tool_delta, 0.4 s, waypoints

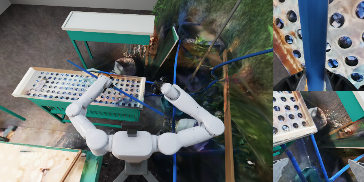R 151 963 644, -20 68 71, 53 -53 66, 78. L -282 1143 764, -5 88 47, -50 39 -77, 22. Camera 1279, -1 86 52, 100 2 0

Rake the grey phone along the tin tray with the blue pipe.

R531486487501498468493 L453505477504496474478
